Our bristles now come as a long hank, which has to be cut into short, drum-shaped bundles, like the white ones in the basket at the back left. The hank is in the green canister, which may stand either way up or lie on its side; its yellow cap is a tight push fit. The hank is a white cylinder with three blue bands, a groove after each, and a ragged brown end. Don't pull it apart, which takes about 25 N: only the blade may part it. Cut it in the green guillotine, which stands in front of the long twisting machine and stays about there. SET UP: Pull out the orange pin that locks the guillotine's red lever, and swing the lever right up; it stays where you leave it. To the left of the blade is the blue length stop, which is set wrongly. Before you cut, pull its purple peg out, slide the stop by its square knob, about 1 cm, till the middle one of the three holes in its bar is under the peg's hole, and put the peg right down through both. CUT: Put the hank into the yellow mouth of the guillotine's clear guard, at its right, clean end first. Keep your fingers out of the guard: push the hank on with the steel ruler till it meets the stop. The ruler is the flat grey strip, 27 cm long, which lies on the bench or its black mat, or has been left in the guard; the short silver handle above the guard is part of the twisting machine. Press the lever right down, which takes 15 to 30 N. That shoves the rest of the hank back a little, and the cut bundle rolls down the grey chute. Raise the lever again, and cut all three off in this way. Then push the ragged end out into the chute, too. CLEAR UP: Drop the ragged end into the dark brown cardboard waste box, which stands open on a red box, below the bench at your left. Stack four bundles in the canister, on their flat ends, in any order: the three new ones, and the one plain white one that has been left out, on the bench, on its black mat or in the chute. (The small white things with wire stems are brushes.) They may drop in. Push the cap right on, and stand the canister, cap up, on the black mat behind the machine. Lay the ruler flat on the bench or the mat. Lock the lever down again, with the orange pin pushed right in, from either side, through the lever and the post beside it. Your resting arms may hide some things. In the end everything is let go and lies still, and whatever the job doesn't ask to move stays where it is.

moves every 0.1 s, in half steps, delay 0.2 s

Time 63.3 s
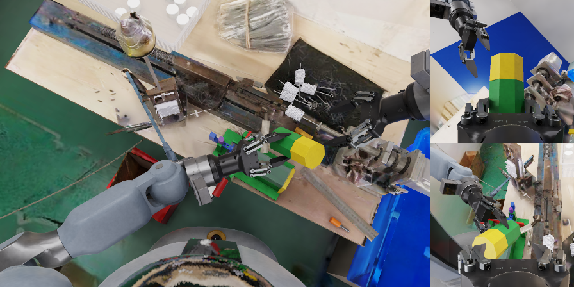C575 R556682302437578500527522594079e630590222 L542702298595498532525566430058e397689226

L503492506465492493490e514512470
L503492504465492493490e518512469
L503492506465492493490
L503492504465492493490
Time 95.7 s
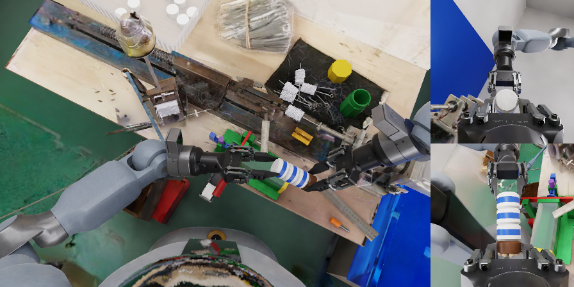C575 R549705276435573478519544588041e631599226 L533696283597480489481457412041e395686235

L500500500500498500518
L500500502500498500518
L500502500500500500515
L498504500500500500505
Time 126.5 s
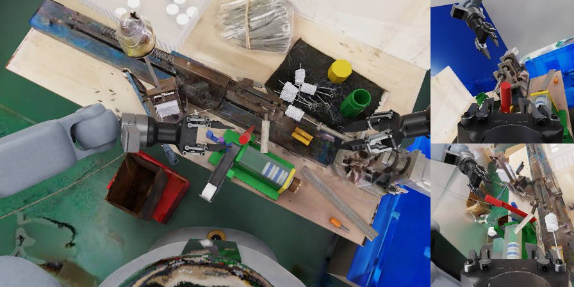C575 R566692299420561499536549580055e632599223 L505701301595530500483553417043e368644254

L481516480521524519500e501498504
L483516476521524519500e502500502
L486514472521526519500
L488516469521526519500
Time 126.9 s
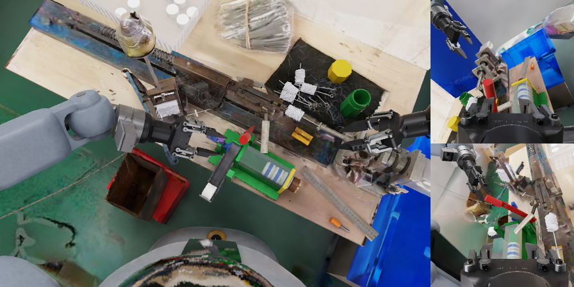C575 R566692299420561499536549580055e632599223 L501705297589545488461560431043e368641255

L490512473520526517500
L490516469518526518500
L490518471519526520500
L492520471521528519500
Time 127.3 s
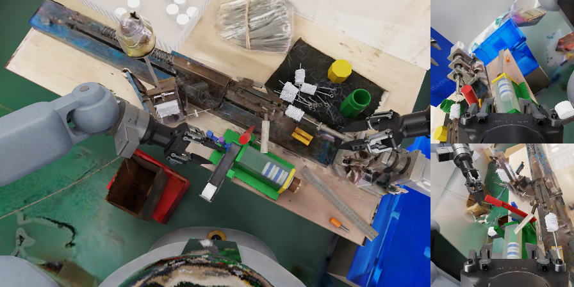C575 R566692299420561499536549580055e632599223 L498709291578559481441562449043e369640257

L495520474521528519500
L495524474519526520500
L495524478520526517500e519514522
L495526480520526517500e521518521
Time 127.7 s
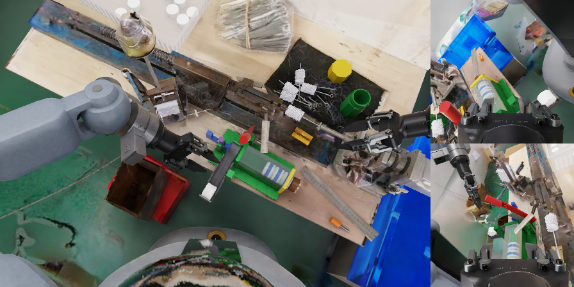C575 R566692299420561499536549580055e632599223 L495714286564573477424558471043e371641261

L499526480518526518500
L499530480519526520500
L498532484521526519500
L500532486521526519500
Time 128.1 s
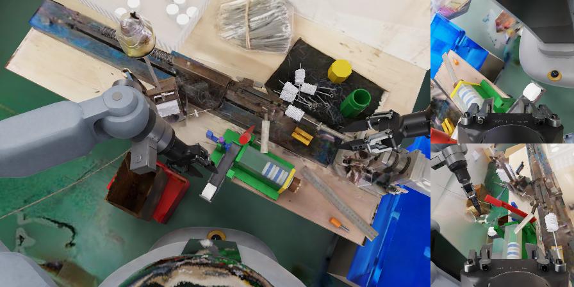C575 R566692299420561499536549580055e632599223 L494720283549584478413549494043e376643267

L500532486519526520500
L502534488519526520500
L501536490521526519500
L503536490521526519500
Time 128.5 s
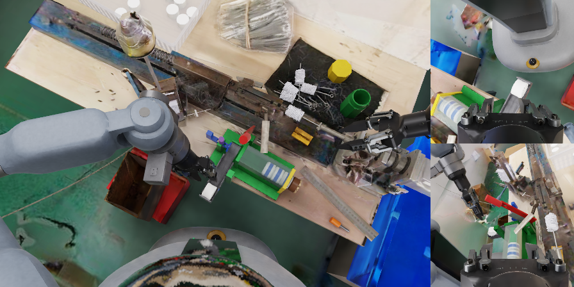C575 R566692299420561499536549580055e632599223 L493727281532593483408535517043e383646274

L501536490519526520500
L503534490516524518500
L501530492516520514500
L501524494514516512500e539486535
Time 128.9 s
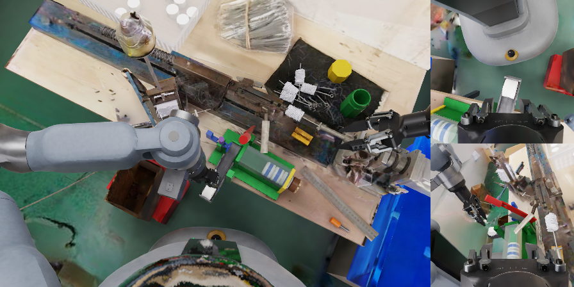C575 R566692299420561499536549580055e632599223 L493734280516598493409518537043e392649281

L499514494505508507500e527474533
L500508500505508505500
L498512502507508507500
L502516498509510509500
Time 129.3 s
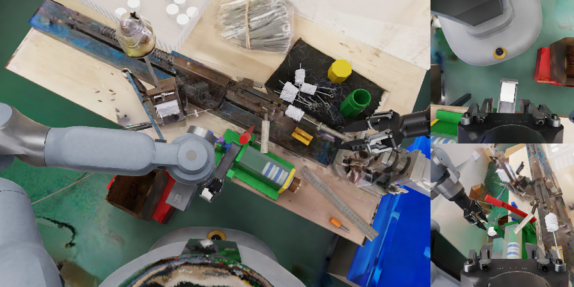C575 R566692299420561499536549580055e632599223 L493737279510599498411510545043e399648286

L500516498509508507500e534476530
L499516496507508507500e537468533
L496508503507508507500
L500504502503504504500
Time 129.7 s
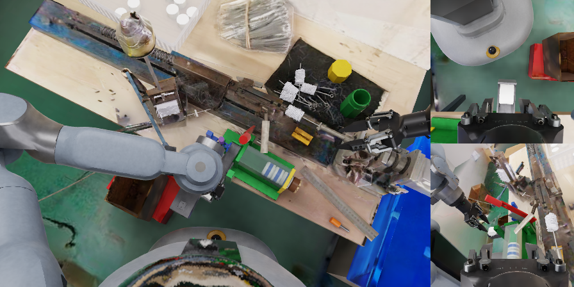C575 R566692299420561499536549580055e632599223 L493740278505600503414503551043e403646289

hold
L501502504
hold
hold
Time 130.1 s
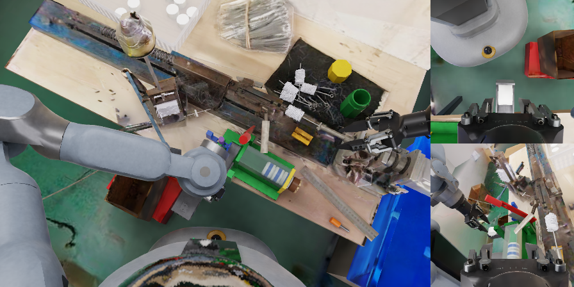C575 R566692299420561499536549580055e632599223 L493741278504600504415501553043e406645291

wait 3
R476518501 L500518500
R452536500 L502536498
R457530494 L499532494
R481512494 L499520496e511490511
L500516500e514484512
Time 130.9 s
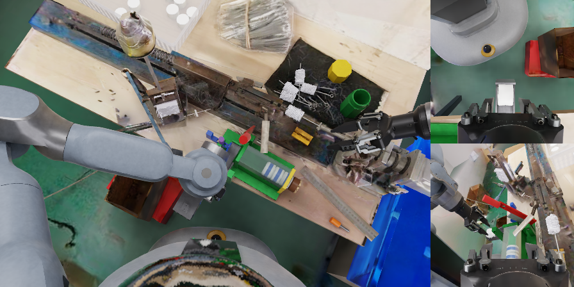C575 R560697299420561499536549580055e631598226 L493745278503600504415501553043e407646291

L498510502502498500472
L498504502502498500472
L500500500500498500480
L500500498500500500490
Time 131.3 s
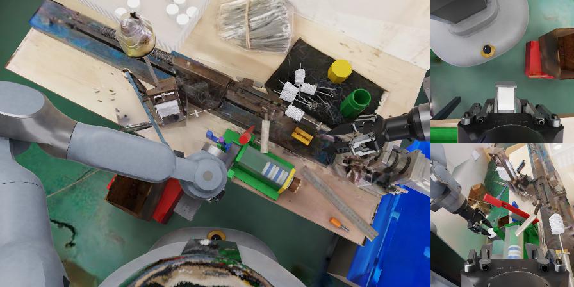C575 R560697299420560499536549580055e631598227 L494747278504600504415501552027e408644292

L500500498500500500490
L500500498500500500490
L500470498
L500440498
L502422498
L516424498497494490490e485448510
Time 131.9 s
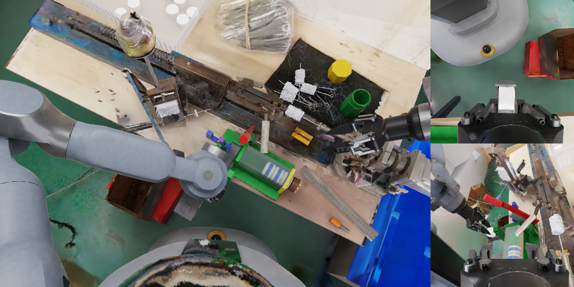C575 R560697299420561499536549580055e631598227 L493742277503600504415501552027e408642293

L527428494494490483490e474450503
L530430496493488481490
L531432492491488479490
L533432492491488479490
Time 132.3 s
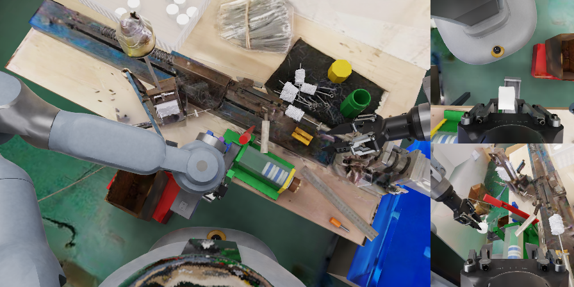C575 R560697299420561499536549580055e631598227 L497728276512599500412511547027e404634293

L531434494491488481490
L538436499491486479490
L545438504491484479490
L539450507494486483490
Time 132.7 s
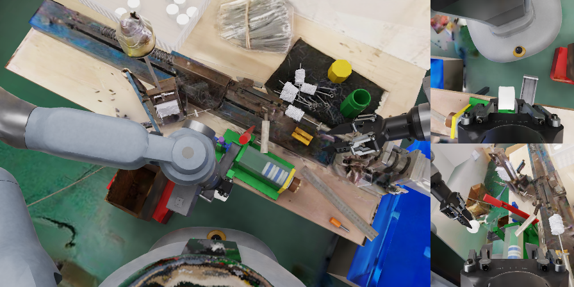C575 R560697299420561499536549580055e631598227 L504715274526596494411526537027e398631291

L546456512494486483490
L555460517491484481490
L551466520494484485490
L552476523494484487490
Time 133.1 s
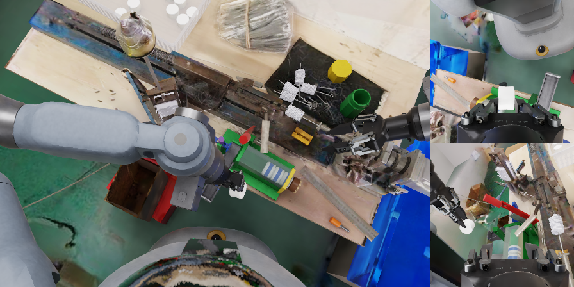C575 R560697299420561499536549580055e631598227 L513706275539592492412540526027e396631290

L562478526494484485490e521530505
L560482530494484487490e523536505
L563486532492484487490
L567488536492482485490
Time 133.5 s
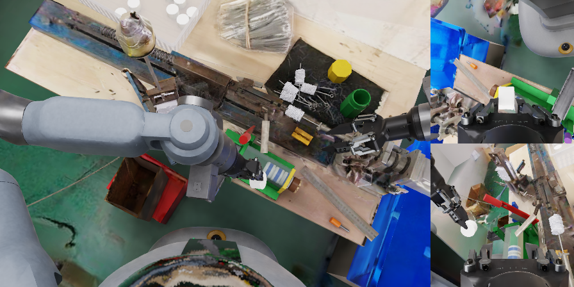C575 R560697299420561499536549580055e631598227 L524702280548587493414549515027e399635291

L565488538494482485490
L564492538494484485490
L562494540492484485490
L556496539492486487490e524540497
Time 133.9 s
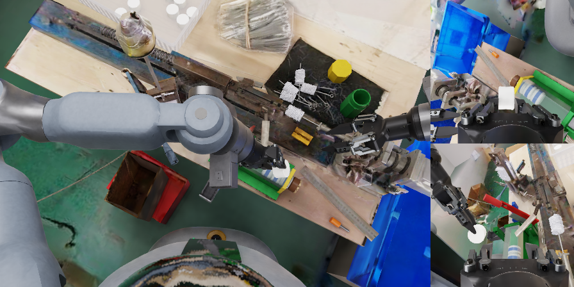C575 R560697299420561499536549580055e631598227 L537699286558581495419558503027e405640292

L536496528495492491490e516530496
L527502525495494491490
L525504525495496491490
L523506525495496491490
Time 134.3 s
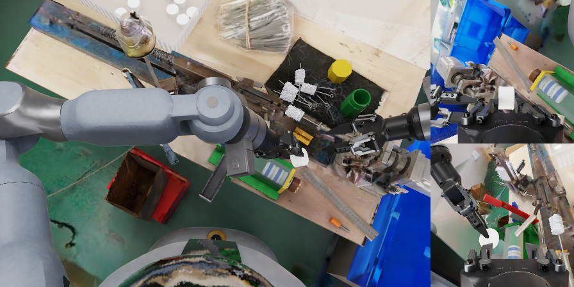C575 R560697299420561499536549580055e631598227 L546699292565576496424564495027e408645292

L519504522497498490490
L515504518497498492490
L512502515
L512500513497498496490
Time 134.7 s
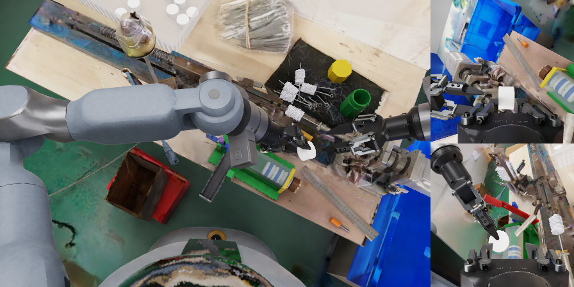C575 R560697299420561499536549580055e631598227 L550700295569572494428569491027e409648291

L511500511497498494490
L510502513497498494490
L509502511
L507500509
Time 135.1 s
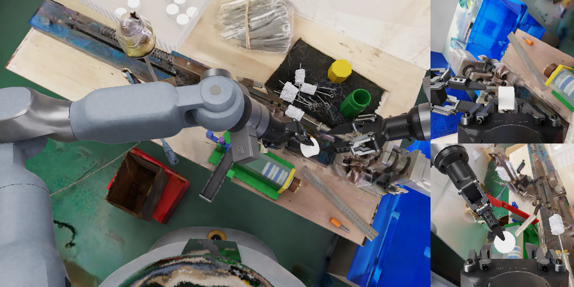C575 R560697299420561499536549580055e631598227 L552701297571570494430571489027e410649291

L504498503e501510496
L503498504e499510494
hold
hold
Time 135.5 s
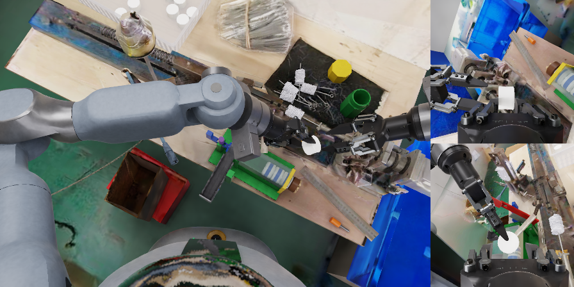C575 R560697299420561499536549580055e631598227 L552701298572570494430571489027e410650291

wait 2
R484512498
R467526498
R467522492
R477514491
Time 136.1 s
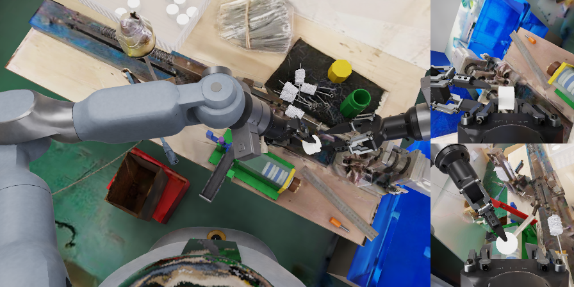C575 R557699300421561500537548580055e631598228 L553701299572569494430571489027e411651291

R489506495500500502475
R494502497500498502475
R498500498500500502481
R498498498500500502490
